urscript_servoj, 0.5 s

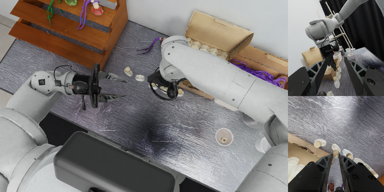R joints -9 -68 -16 -97 -28 -41 66, 351 -5 72, 0 0 -100, -50 87 0, 18. L joints 126 -59 -100 -108 -28 -38 -68, 249 116 189, 32 -95 6, -87 -32 -38, 47. Camera 115 -17 823, 21 10 -97, 41 -91 0
servoj([-0.1549, -1.1826, -0.2786, -1.6852, -0.4857, -0.7184, 1.1547]) # right
rq_move(199) # right
servoj([2.2015, -1.0269, -1.7495, -1.8771, -0.4857, -0.6652, -1.1812]) # left
rq_move(110) # left

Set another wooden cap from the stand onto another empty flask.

servoj([-0.1461, -1.1980, -0.3178, -1.6687, -0.5033, -0.7062, 1.1103]) # right
rq_move(218) # right
rq_move(108) # left
